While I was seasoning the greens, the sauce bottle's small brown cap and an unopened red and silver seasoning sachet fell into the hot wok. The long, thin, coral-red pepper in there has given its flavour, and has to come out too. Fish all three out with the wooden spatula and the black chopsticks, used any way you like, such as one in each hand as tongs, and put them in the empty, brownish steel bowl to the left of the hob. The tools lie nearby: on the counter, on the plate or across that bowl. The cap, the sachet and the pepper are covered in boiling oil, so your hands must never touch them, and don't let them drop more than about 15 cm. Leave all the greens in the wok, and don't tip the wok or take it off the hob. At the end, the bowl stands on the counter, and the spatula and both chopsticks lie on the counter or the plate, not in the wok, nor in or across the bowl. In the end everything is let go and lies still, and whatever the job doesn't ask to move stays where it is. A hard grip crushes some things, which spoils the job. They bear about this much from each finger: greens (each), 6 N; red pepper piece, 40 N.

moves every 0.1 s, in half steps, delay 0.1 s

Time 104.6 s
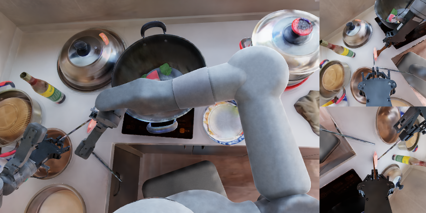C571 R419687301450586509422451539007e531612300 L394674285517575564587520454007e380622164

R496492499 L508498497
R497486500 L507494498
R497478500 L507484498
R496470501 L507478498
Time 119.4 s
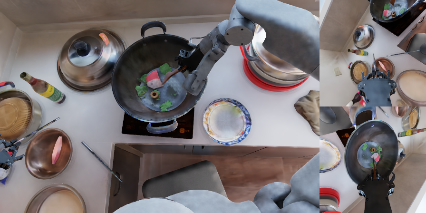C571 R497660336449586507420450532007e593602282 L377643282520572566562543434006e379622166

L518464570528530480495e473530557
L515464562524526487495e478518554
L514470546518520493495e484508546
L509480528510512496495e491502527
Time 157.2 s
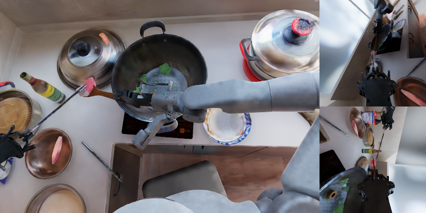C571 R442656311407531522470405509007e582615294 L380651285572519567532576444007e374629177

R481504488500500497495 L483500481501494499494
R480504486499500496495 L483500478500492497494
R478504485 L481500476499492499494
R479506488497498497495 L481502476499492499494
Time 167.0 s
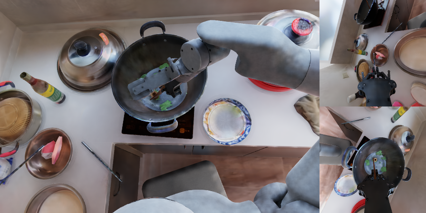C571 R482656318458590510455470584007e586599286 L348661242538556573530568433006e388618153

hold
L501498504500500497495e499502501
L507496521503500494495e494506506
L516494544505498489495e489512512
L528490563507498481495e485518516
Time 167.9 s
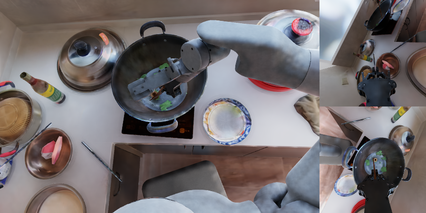C571 R482656317458590510455470584007e586599286 L357655265547540579548563439006e383623160

L577462622505502466495e470526549
L589456624501504465495e470522554
L600454624495506468495e470518563
L611454618492508470495e472512567
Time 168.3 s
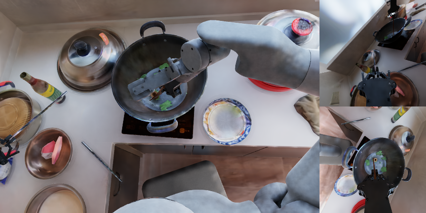C571 R482656317458590510455470584007e586599286 L374647290556527578562549439006e377628171

L621456608488508475495e475506570
L628462598483508481495e477498573
L635466585480510486495e482490574
L639474569477510492495e486482575
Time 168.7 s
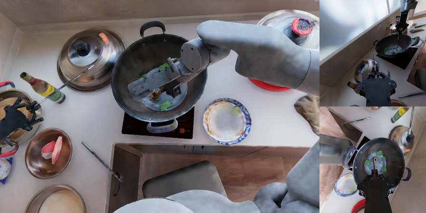C571 R482656317458590510455470584007e586599286 L398639310563527573566531432006e372628185

L638484552476508499495e492476572
L634494537473508505495e496470568
L626504522473508510495e500466566
L613512509476506516495e504462562
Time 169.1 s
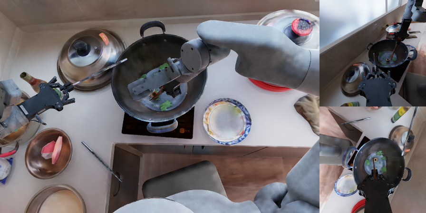C571 R482656317458590510455470584007e586599286 L424638319565542564563518425006e371622198

L599520498478504520495e508460555
L583524488478504523495e510460551
L569526483479504524495e512462545
L553526482482502524495e513464538
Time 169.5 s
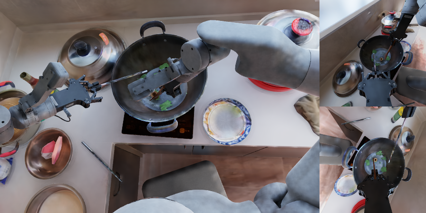C571 R482656317458590510455470584007e586599286 L439642318559559556560515421006e372616207

L541524481486502523495e513468529
L528520482490502519495e510474521
L518516487495500514495e509480514
L511510491496500510495e506488508
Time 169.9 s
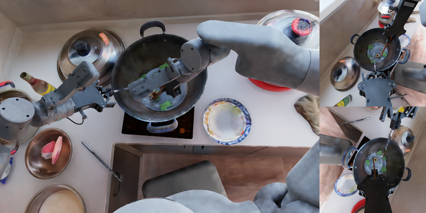C571 R482656317458590510455470584007e586599286 L446647314548572550558517420006e375610213

L507504496e503494506
hold
hold
hold
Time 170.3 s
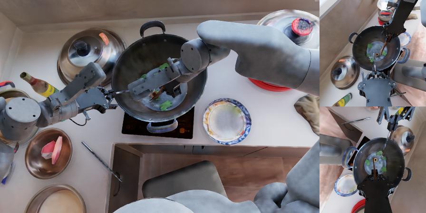C571 R482656317458590510455470584007e586599286 L447648314547573549557517420006e375609214

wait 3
R500508500 L500508500
R499516501 L499514501500500497495
R500522503 L499520501
R500522503499498501495 L497522500
R500524503 L499526499
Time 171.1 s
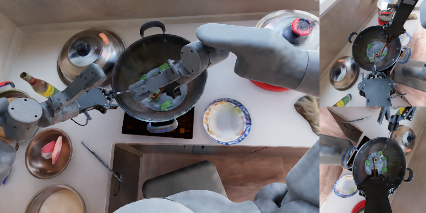C571 R481659317457590509454470584007e586600286 L446650314548573549557517420006e375610214

R501528501 L499528499
R500530500 L499530499
R500528500 L499530499
R501524501 L500528497
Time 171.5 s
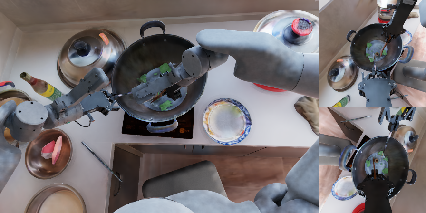C571 R481664317457590509454470584007e587602287 L446655314548573549557517420006e374612214

R501522501 L500524497
R499514504 L504514493
R497506506 L507506487
R496500507 L508502483
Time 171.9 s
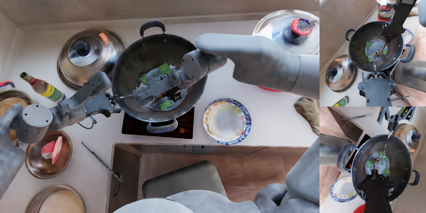C571 R481667318457590508454470584007e586603288 L447658313548573549557517420006e374613213

R497500509 L508500483
R496502510 L510500484
R496502510 L510500484
R497502509 L507500487
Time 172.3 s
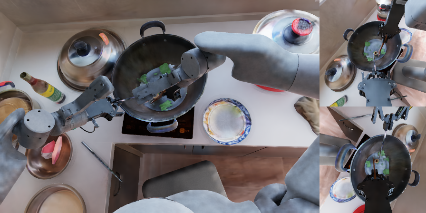C571 R481667318457590508454470584007e586603288 L448658310547573550558517420006e374613212

R499500507 L505502491
R499494507 L506498494
R499490504 L506492494
R499480504 L506484494
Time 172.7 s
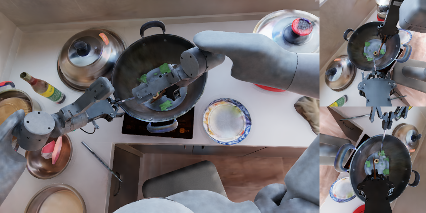C571 R481666319457590508454471584007e585603288 L448657310547573550558517420006e374613211

R499474504 L504480496
R497470506 L504476496
R497470506 L504476496
R497468506 L504476496
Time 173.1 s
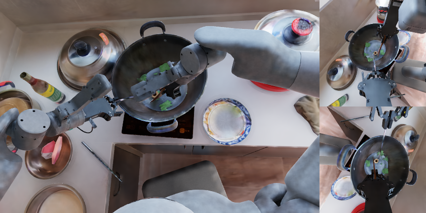C571 R481662319457590508453471584007e585601287 L448653310547573550558517420006e374612211

R497470506 L506476497
R496480504 L506486497
R497490503 L504496496
R499494501 L506502494
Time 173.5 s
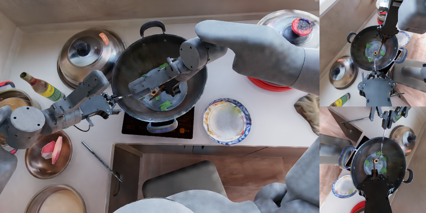C571 R481659319457590508454471584007e585600287 L448649310547573550558517420006e374610211

R497496503 L506502494
R497496503 L504502496
R497496503 L504502496
R499496504 L504502496
R499496504 L504502496
R500498503 L503502497
R499498501 L503502497
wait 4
R496488496503502497495 L494494494504498496495
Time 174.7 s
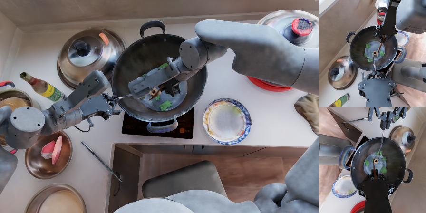C571 R481658319457590508454470584007e585600287 L449649309548573549557517420006e374611211

R493478493506502497495 L488488489505496491495
R490474487508500497495 L481484488505494489495
R494486489 L487490493503498494495
R494486489504498499495 L487490493504496496495
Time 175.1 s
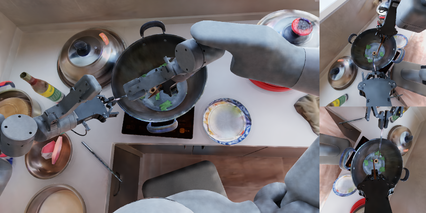C571 R479654318459590513454467583007e583597287 L447647307551568552560516421006e373613205

R493482487506500497495 L486486489506496494495
R490476485507500498495 L481482488505494491495
R491484486 L486486492504496493495
R490486487504498499495 L486486492504496496495
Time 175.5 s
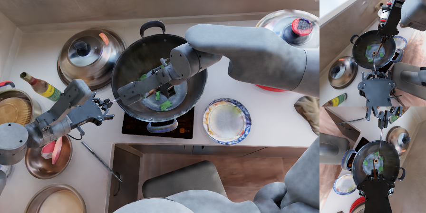C571 R478650316459590516454465582007e582595286 L444645305553564556563515424006e372616200

R487484485 L483484486504496496495
R488484486503498500495 L483484486504496496495
R488486486 L481484488504496496495
R486486486503500500495 L480484486503496497495
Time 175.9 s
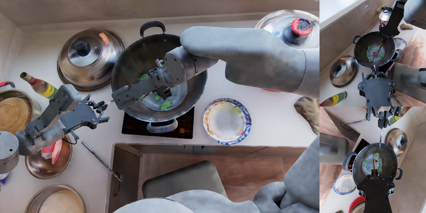C571 R475647314459590518454463581007e580593286 L441642302553562558565514425006e372618195

R484484485503498500495 L478482485504496499495
R490490490 L486486492
R490492490501498501495 L484486490503498500495
R487488488 L480484489503496500495
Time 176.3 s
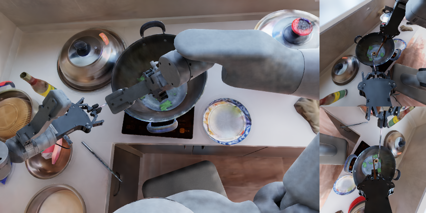C571 R472644312459589519453461580007e579591286 L438640300553560560566515426006e372620190

R484486485503498503495 L477480486504496499495
R488490489 L483486492
R490490487501498501495e496486493 L484486490504498501495
R487488488501498501495e493482493 L481482488504498501495
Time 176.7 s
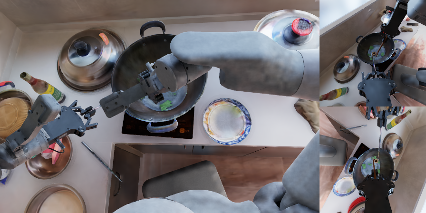C571 R470641309457588520454459579007e577590286 L435637297553559561567515427006e372622187

R487486490504498501495 L479480488506498500495
R487486490504498501495 L479480488507496501495
R484484488504498501495 L479480488507496501495
R486486486503498503495 L479480488507498501495
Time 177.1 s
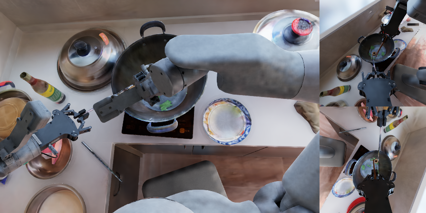C571 R467638307455587522453456577007e576587285 L432634294552557564568518429006e373624183

R486486486503498503495 L477480489507498501495
R484486488504498501495 L479478488507498501495
R483486486506498503495 L479478488507498501495
R490492490 L483484492
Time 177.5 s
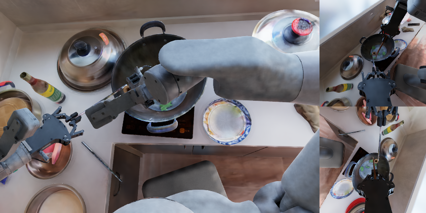C571 R463634305453585525454452575007e574586284 L428630291551555566568521430006e374626179

R490492490e494484492 L484486490504498501495
R484490488503498500495e488480489 L479484488506496503495
R481486490504496501495 L476480488506496503495
R480492489501496501495 L476482485504496501495
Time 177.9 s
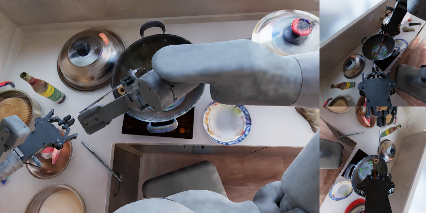C571 R461632303452584526453451573007e572584284 L426628289550554568569523431006e374628176

R477492486501496501495 L473484485504494501495
R479494488 L476486488503494503495
R480498489500496500495 L477490486501494501495
R477500489499494501495 L474490484501494501495
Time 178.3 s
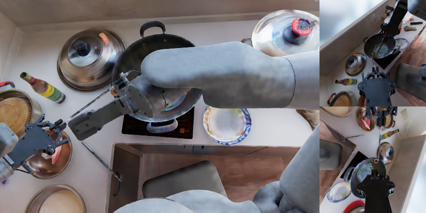C571 R456630301450583526452449571007e569582284 L422626286547554570570525433006e375630174

R476502488497494500495e482488496 L473492485500494503495
R474504489496494499495e479488496 L473494485499492501495
R474506492496494499495 L470496485497492500495
R476508491494494500495 L470498485497492500495
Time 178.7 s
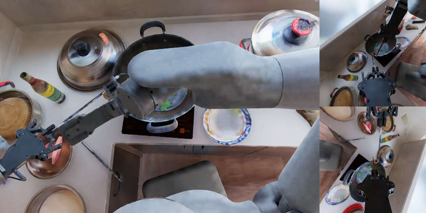C571 R450630299449583522449450570007e565580284 L417625282544556571572525436006e376632171

R484508493 L479498491499494499495
R481510493496496499495 L479500491499494499495
R477512492496496499495 L476502488497492500495
R476514491494494500495 L474504486496492501495
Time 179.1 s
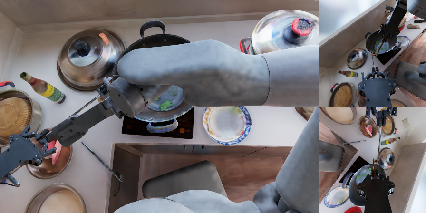C571 R446631297448583518447452569007e561581285 L413626279541557571575523438006e377634169

R476516493494494500495 L473504488497492500495
R476518493496494499495 L473506491497492500495
R474518492496494499495 L471508489497492500495
R484512496 L481504493
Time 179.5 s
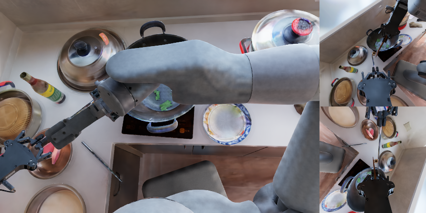C571 R441633295447584514444453568007e557581287 L409628277538560571577522440006e378635168

R486514497496496499495 L481504493500494500495
R480516495496496499495 L477508492499494501495
R480520495496496499495 L476510491497494500495
R480520495496494499495 L477508492497492500495e510494481
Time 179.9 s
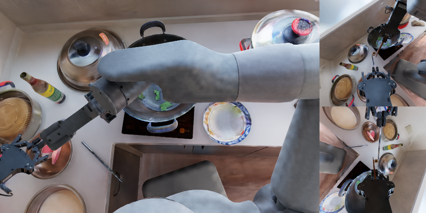C571 R437636294447584511442455568007e553582288 L406630275536561571579521442006e379636165

R477520495496494499495 L476510491497492500495e511494480
R477522495497494497495 L476514491496492501495
R486516497 L481508493499494501495
R487516499499498499495 L483506495499494501495
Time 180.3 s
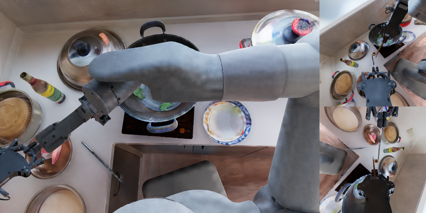C571 R433638293447584508439456566007e548584289 L403632273533562571581520445006e381636163

R483520498497496500495 L479510493499492501495
R482522496 L479510493499492501495
R480520495497496500495 L479510491500492503495e512492479
R479522493499494501495 L479510491499492504495e514488477
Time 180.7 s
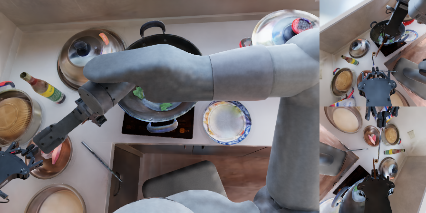C571 R429641293446584505438456565007e545585290 L400633272530563572583520448006e382636161

R477524495499494501495 L476512491497492503495
R487518499 L483508495
R487516499497496500495 L483506495499496504495
R483520498 L480508495497494506495
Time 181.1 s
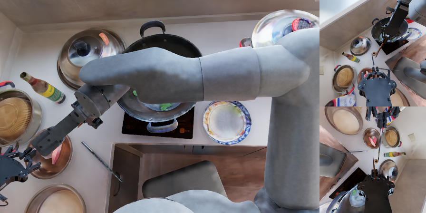C571 R425643292444583503437455563007e542587291 L397635270526565571584521450006e384635158

R479524496499496501495 L479510493499492504495
R480526495497494503495 L477510492499492504495e514486480
R480526495496494504495 L477512492497494506495e514482480
R480526495496496504495 L479514491496494507495
